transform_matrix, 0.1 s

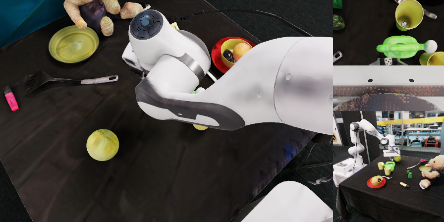R 576 -27 143, 11 -24 -97, -92 -39 -1, 17. Camera 244 245 761, 35 -30 -89, -64 -77 1
matrix: 0.380 -0.919 0.109 0.576 -0.888 -0.395 -0.237 -0.027 0.261 -0.007 -0.965 0.143; gripper: 0.017

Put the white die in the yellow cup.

matrix: 0.380 -0.923 0.055 0.572 -0.914 -0.384 -0.129 -0.075 0.140 -0.002 -0.990 0.177; gripper: 0.012
